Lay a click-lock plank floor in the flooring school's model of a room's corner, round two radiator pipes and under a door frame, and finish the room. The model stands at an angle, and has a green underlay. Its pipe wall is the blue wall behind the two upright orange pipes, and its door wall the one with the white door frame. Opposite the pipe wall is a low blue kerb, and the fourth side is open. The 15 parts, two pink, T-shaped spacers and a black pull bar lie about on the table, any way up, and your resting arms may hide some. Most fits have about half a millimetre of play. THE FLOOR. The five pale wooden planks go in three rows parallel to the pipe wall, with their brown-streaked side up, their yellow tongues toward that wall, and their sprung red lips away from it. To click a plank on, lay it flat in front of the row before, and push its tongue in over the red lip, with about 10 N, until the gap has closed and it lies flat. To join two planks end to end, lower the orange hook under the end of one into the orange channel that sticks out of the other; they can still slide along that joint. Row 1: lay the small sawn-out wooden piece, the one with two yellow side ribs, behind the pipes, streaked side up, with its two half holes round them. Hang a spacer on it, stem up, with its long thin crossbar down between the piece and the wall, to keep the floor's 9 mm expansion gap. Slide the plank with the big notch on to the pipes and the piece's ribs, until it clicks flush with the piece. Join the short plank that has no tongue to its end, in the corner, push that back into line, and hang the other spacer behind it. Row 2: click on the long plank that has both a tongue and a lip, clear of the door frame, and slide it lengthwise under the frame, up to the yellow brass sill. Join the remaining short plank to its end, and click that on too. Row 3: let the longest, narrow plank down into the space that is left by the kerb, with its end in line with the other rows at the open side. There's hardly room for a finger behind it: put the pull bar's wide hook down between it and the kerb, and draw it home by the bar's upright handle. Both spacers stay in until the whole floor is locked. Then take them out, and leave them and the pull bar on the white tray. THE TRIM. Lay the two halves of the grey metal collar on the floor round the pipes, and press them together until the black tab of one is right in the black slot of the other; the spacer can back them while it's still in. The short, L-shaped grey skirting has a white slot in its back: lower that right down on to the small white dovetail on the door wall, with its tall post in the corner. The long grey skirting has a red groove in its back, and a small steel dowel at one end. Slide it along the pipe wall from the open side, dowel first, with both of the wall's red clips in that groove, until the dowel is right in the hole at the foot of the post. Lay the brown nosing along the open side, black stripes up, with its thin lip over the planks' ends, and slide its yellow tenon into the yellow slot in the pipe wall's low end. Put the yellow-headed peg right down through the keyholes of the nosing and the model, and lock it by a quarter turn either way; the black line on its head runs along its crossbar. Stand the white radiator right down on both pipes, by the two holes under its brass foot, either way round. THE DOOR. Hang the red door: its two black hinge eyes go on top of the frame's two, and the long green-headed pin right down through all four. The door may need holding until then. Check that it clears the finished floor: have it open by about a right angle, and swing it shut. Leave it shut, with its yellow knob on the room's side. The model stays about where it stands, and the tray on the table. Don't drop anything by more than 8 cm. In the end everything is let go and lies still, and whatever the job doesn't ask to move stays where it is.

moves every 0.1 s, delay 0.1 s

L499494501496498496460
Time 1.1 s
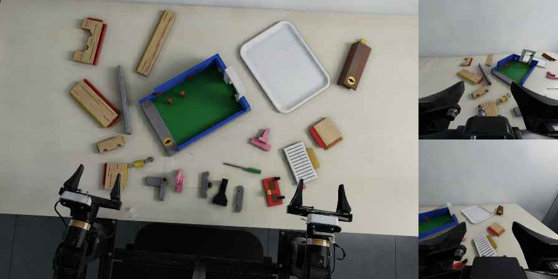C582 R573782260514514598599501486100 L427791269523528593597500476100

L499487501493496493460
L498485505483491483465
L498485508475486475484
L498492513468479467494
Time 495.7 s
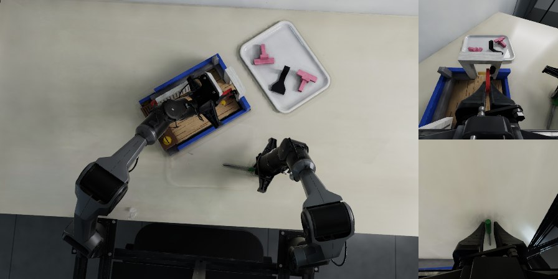C582 R536829271469594484475476406020 L511806325565566537550499413007

R501502493
R501502494
R501502494
R501502493
R501502493
R501502494
R501502494
R502502494
R502502493498499499480
R501502493498499499480
R501501495498499499490
R502501495498500499490
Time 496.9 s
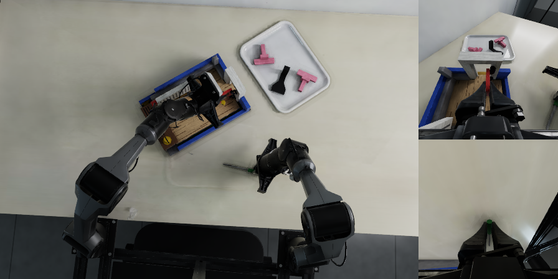C582 R536829271469594484475476406011 L511806325565566537550499413007

R502501495498499500490
R501501495
R501501495
R501502495
R501502495
R501501495
R501501495
R501501495
R501501495
R501501495
R501501495
R501501495
R501501496
R500501497
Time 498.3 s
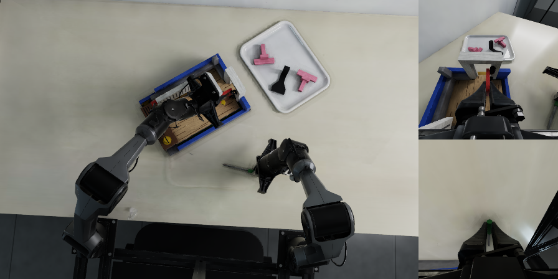C582 R536829270469593483475475406011 L511806325565566537550499413007

R500501498
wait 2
R501492499
R501482499500501499490
R507475510505498497490
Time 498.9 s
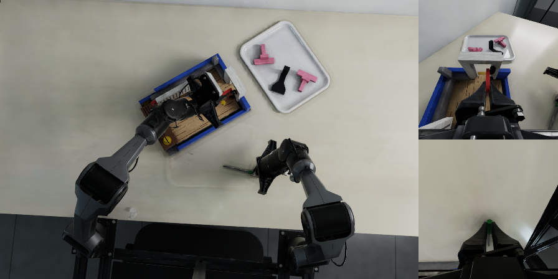C582 R536828268469593480476472407011 L511806325565566537550499413007

R512470523512496495490
R524471547524489490490
R534473565534484485490
R539470578541479482490
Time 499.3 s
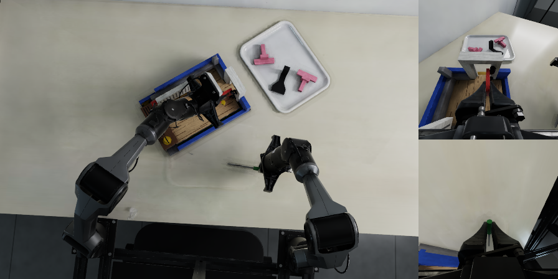C582 R543821276480598492485489402011 L511806325565566537550499413007

R539466586544476481490
R534456588545474480490
R529448588545472479490
R520437584546470478490
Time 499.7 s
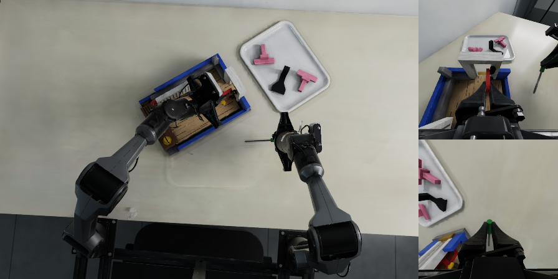C582 R555813300498595531516531406011 L511806325565566537550499413007

R513429581546469477490
R502420575546466475490
R493413569546464474490
R479409558545460472490
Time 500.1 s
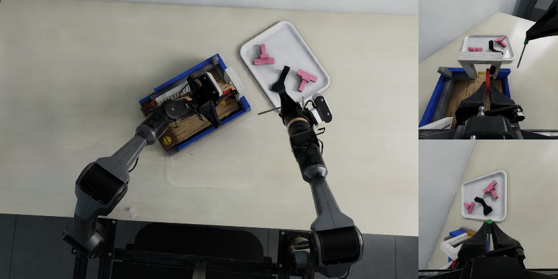C582 R558799320502576564552554434011 L511806325565566537550499413007

R469407548545457471490
R461413533542458472490
R465433518530467481490
R457436508528464481490
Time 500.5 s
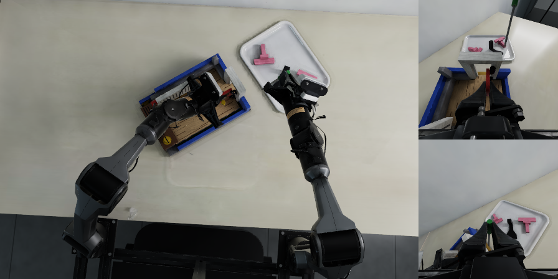C582 R549776334483544588589545495011 L511806325565566537550499413007

R448443496529459479490
R437447486531452475490
R436465475527452476490
R440482468522455479490
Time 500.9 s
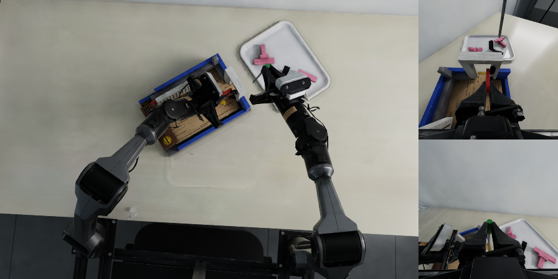C582 R534767333455531584589521540011 L511806325565566537550499413007

R456500476513469487490
R469511486507480493490
R480510496504490497490
R484507500503494500490
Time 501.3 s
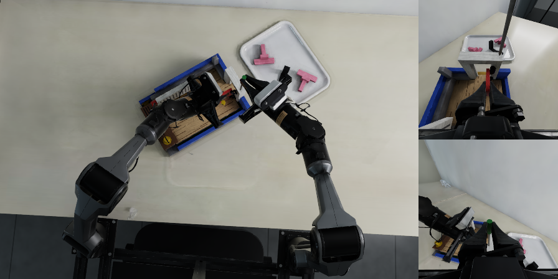C582 R522770326435531569573501568011 L511806325565566537550499413007

R489498500502497502490
R492498500501498502490
R493498499
R493498499
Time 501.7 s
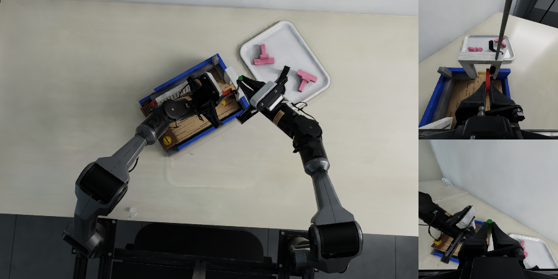C582 R520771327434530569572500569011 L511806325565566537550499413007

R494498499
R494498499
R494498499
R494498499
R494498499
R494498499
R495498499
R497497499
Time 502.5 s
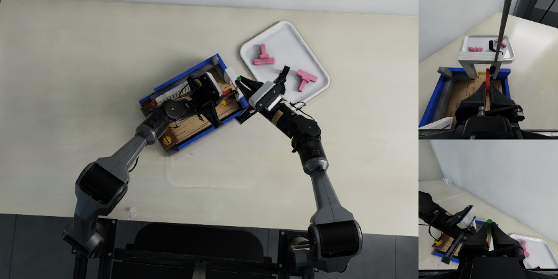C582 R519772326433531568572500570011 L511806325565566537550499414007

R499493500
R500492500
R500491500
R500491500
R500491500
R500491500
R500491500
R500491500
R500492500
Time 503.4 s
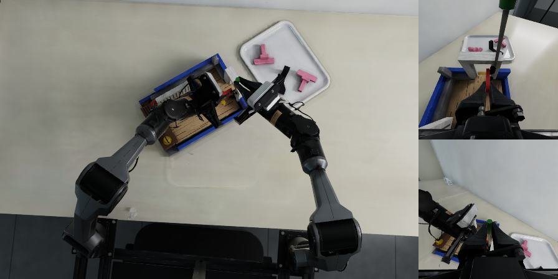C582 R519773326433531567571501570011 L511806325565566537550499414007

R500492500
R500493500
R500494500
R500493500
R500493500
R500494500
R501494500
R501494501
R500494500
R500494500
R500494500
R501494501
R501494500
R500494500
R500494500
R500494500
R501494500
R501494500
R500494500
R500494500
R500494500
R501494500
R501494500
R500494500
R500494500
R500494500
R500494500
R501494500
R501494500
R500494500
R500494500
R500494500
R501494500
R501494500
R501494500
R500494500
R500494500
R500494500
R500494500
R500495500
R500495500
R500495500
R500495500
R500495500
R500495500
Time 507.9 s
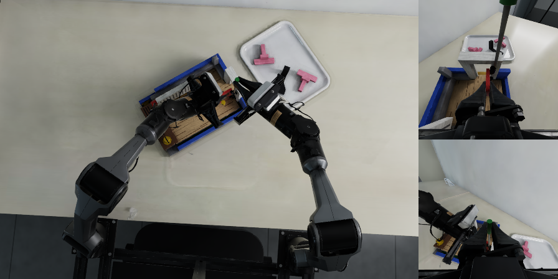C582 R518772326432530567571501571011 L511806325565566537550499414007

R500496501
R500497501
R500498501
hold
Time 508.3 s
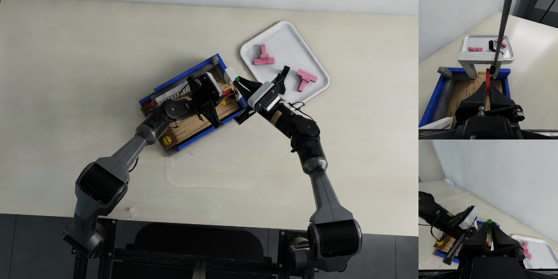C582 R518771326432530567571501571011 L511806325565566537550499414007

hold
hold
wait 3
R500507500
R501513501501499500490
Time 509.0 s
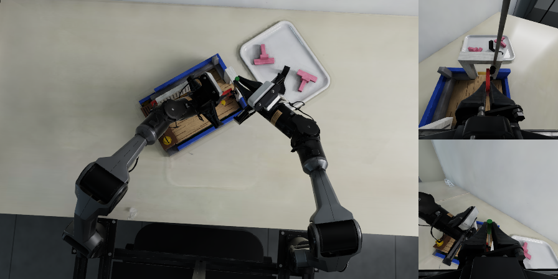C582 R518771326432529568571500571011 L511806325565566537550499414007

R501513501
R502514500
R503513500
R503512500
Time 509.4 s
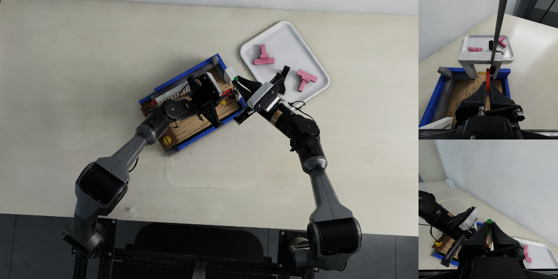C582 R518771326431527567570498572011 L511806325565566537550499414007

R503512500497501499490
R503512500497501499490
R503512500497501499490
R503512500497501499490
R503512501497501499490
R503512501497501499490
R503511500
R503510500
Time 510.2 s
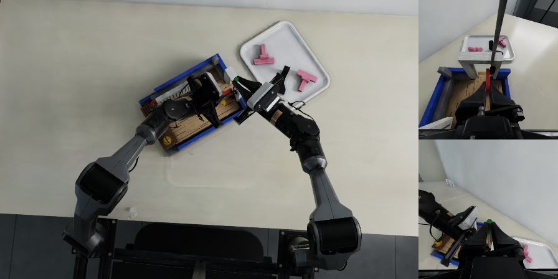C582 R518772326431527567570499572011 L511806325565566537550499414007

R503509500
R502508501
R503508501
R503508501
R503508501
R503508501
R503508501
R502507500
R502506500
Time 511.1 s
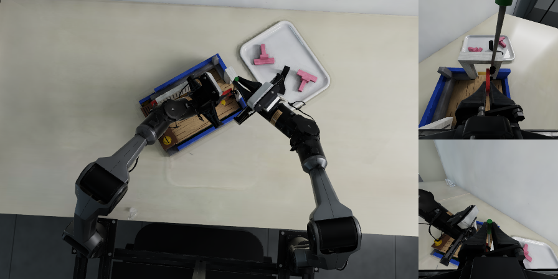C582 R518773326431528567570499572011 L511806325565566537550499414007

R501504500
R501503500
R501503500
R501503500
R501502500
R501502500
R501502500
R500502500
R500502500
R501502500
hold
hold
R500502500
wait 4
R500502500
R500503500
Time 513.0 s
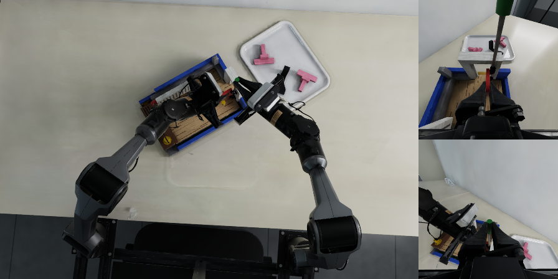C582 R518774326432529567570500571011 L511806325565566537550499414007

R500504500
R500504500
R500506500
R500508500
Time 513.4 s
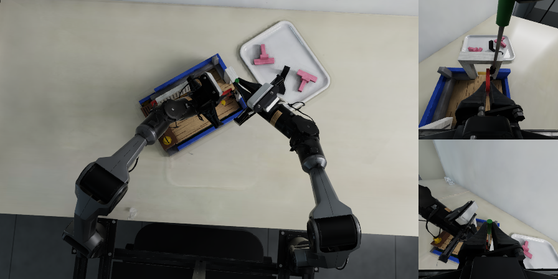C582 R519776326432530567570500571011 L511806325565566537550499413007

R499506500
R499504500
hold
hold
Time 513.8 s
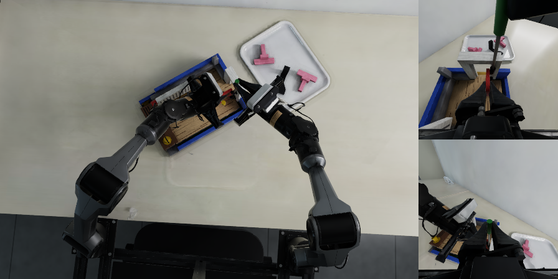C582 R519778326432530567570500571011 L511806324565566537550499413007

hold
hold
L500500500500500500514
R499500500
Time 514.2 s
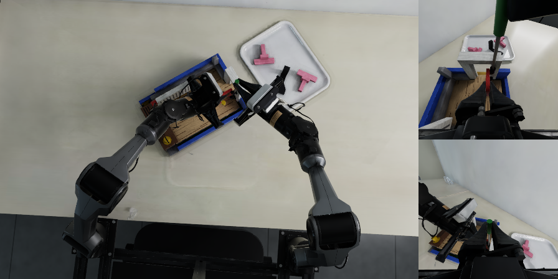C582 R519778326432530567570499571011 L511806324565566537550499413008

R499501500
L500500500500500500491
R499510500 L500500500500500500490
R499519500 L500500500500500500495
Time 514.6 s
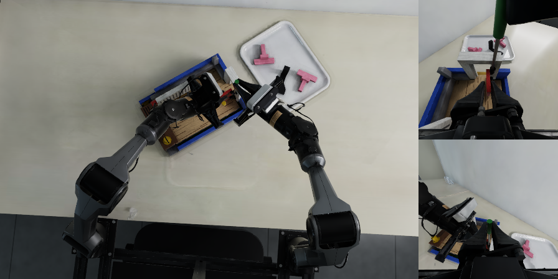C582 R519779326432529567570500571011 L511806324565566537550499413013

R500527500
R499528500
R499522500
R499516500
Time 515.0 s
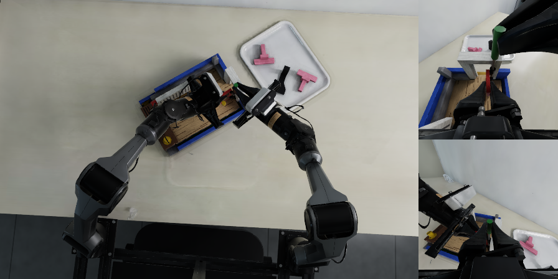C582 R519787326432530567570500571011 L511806324565566537550499413010

R499512500
R499510500
R499510500
R499511500
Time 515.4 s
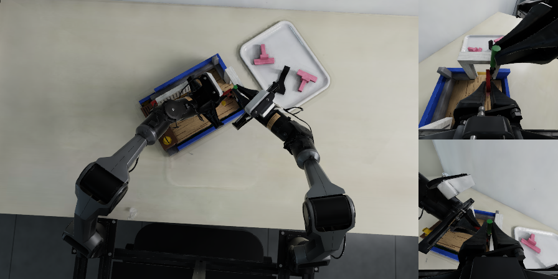C582 R518793326432530567570499571011 L511806324565566537550499413010

R499507500
R499502500
hold
hold
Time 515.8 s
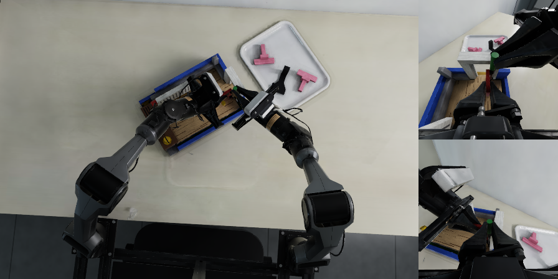C582 R518795326432530567570499571011 L511806324565566537550499413010

R500500500500500501515
R500500500500500500515
R500500500500500500511
hold
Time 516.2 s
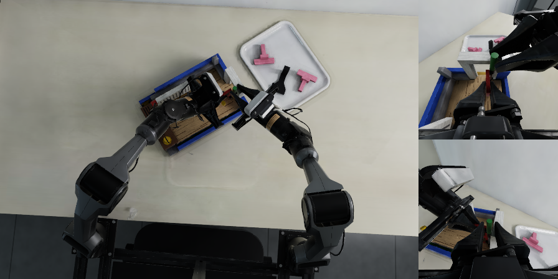C582 R518795326432530567570500571024 L511806324565566537550499413010

R505493496
R509485492
R514476489500501500500
R517469488
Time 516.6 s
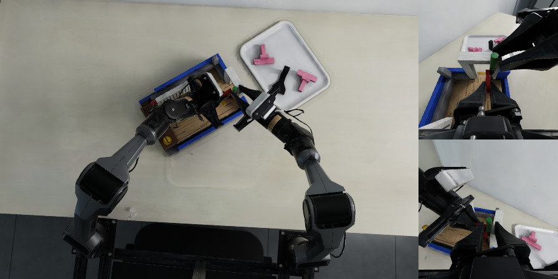C582 R520792325432530567570500571024 L511806324565566537550499413010

R532468500501510495500
R546469510501518492500
R564472517501528488500
R577473519501534487500
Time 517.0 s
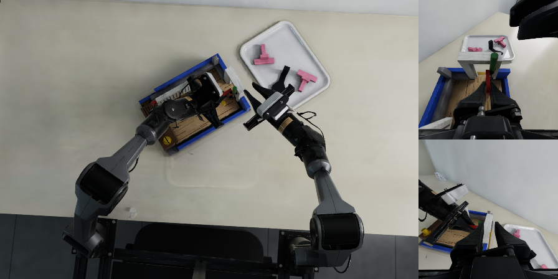C582 R533783326445533577580493560024 L511806324565566537550499413010

R585476512498538487500
R590479504496540488500
R589485489491539490500
R587491476486538492500
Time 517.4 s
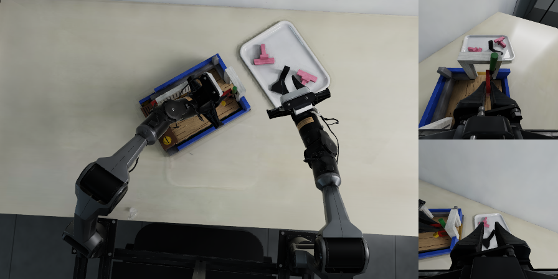C582 R560778328487543589596483523024 L511806324565566537550499413010

R573498463482533496500
R547500466484522499500
R537507455479519502500
R524514443474515507500 L500500499
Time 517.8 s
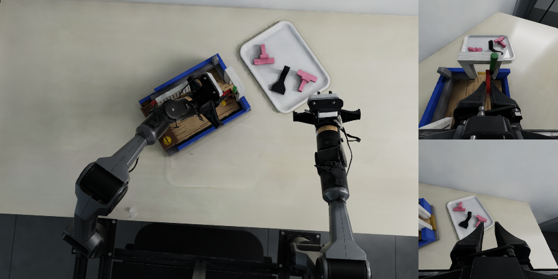C582 R579781316514561578598481497024 L511806324565566537550499413010

R517519430470514510500 L501500498
R499521431471508513500 L500500498
R487520437474504514500
R483519450480500512500
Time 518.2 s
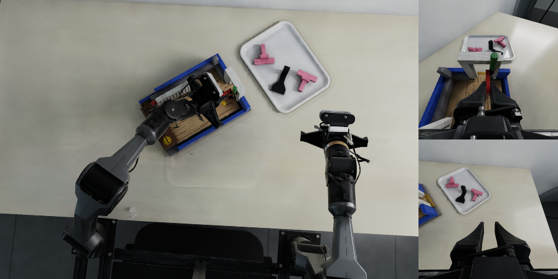C582 R581788295513584552599491489024 L511806324566566537550499413010

R483519459485499511500
R488515473491499507500
R492512482494500504500
R497506490497500502500
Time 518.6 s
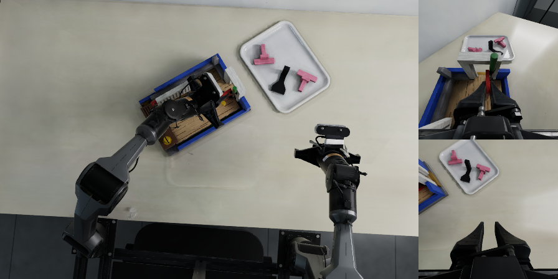C582 R576794285504591540600500491024 L511806324566566537550499413010

R499501494
R500498496
R501498497
R501498497
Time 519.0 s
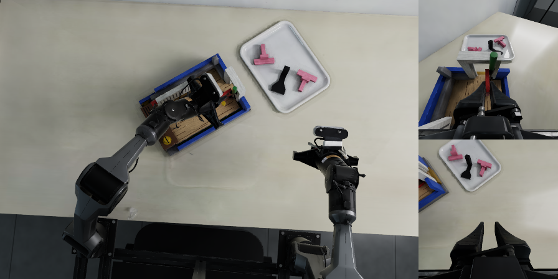C582 R576795284503592540600501491024 L511807324565566537550499413010

R501498497
R501498497
R501498497
R501498497
R501498497
R501498498
R501498499
hold
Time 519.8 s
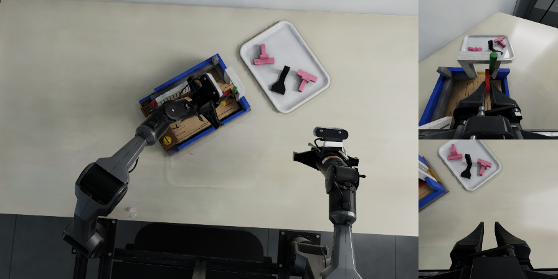C582 R576795283503592539600501491024 L511806324565566537550499413010

hold
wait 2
L493500504499496502520
L485500508497491504520
L487500509497490504509
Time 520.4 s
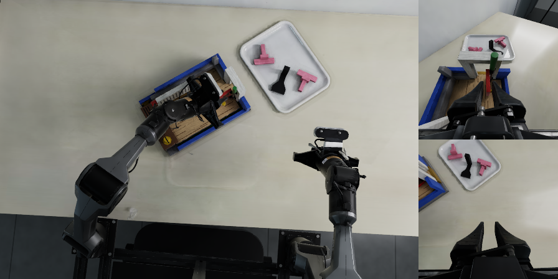C582 R576795283503592539600501491024 L510806324564567538552499415025

L491500510497491504500
L497498511498493503500
L500496512499493502500
L501498511499494503500
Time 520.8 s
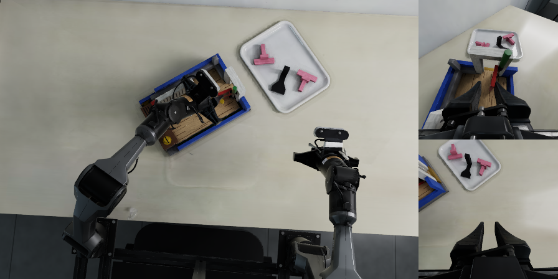C582 R576795283503592539600501491024 L507806327557571542561498421029

L501501511498494503500
L502503511498494503500
L502503510497494503500
L503504509497495504500
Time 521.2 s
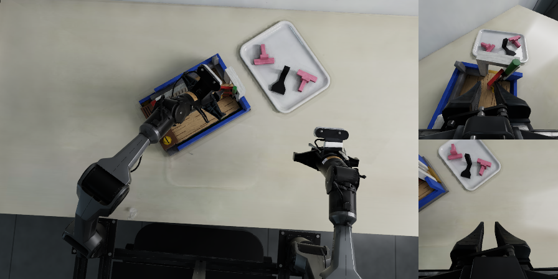C582 R576795283503592539600501491024 L507805330552573545567499425029

L504504508497495504500
L505504508498497503500
L505503508
L505503509
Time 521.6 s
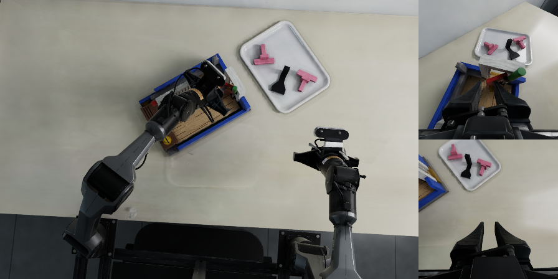C582 R576795283503592539600501491024 L509805332548575545570499428029

L506503509
L507503507
L507503506
L507503506
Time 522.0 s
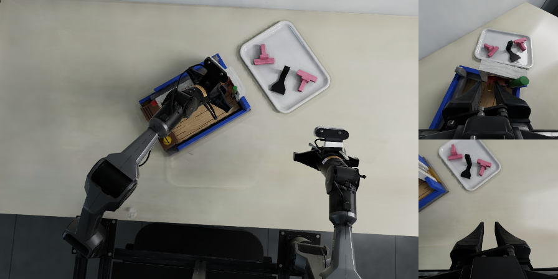C582 R576794283503592539600501491025 L511805334548575545570498428029

L507503506
L505503505
L504503505
L504503505
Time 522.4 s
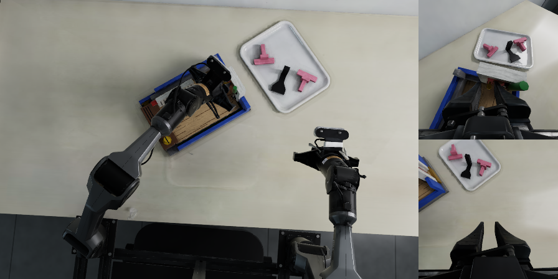C582 R576794283503592539600501491025 L512805335547576544569499428029

L504503505
L499502502
L494501500
L485497493
L477491486
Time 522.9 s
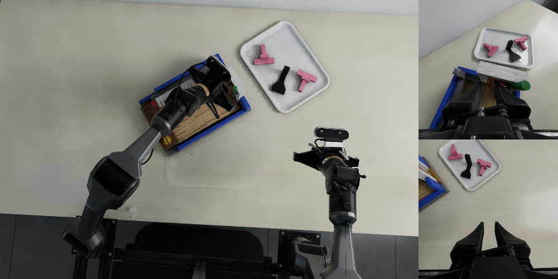C582 R576794283503592539600501491025 L511807334547577544569499428029

L482488489
L489490498
L494494502
L495497502
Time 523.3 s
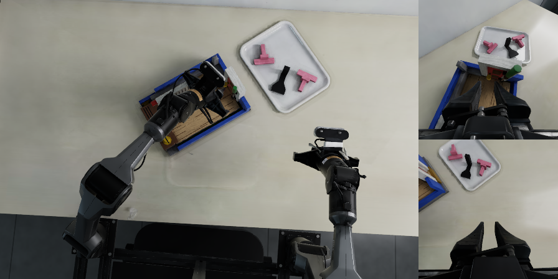C582 R576794283503592539600501491025 L508804331547576544569499428029

L495498502
L496497502
L496497502
L496497502
L496497502
L496497502
L496497502
L496498502
L497499502
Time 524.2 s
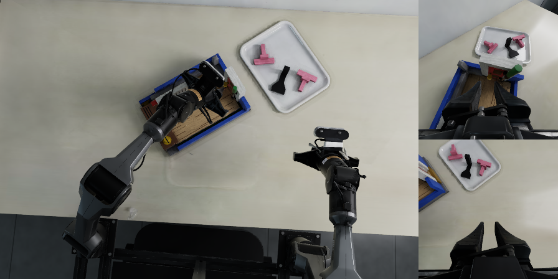C582 R576794283503592539600501491025 L507804331547576544569499428029

L498499501
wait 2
L493490501500499500500
L487481502500498500500
L468470501498494501500
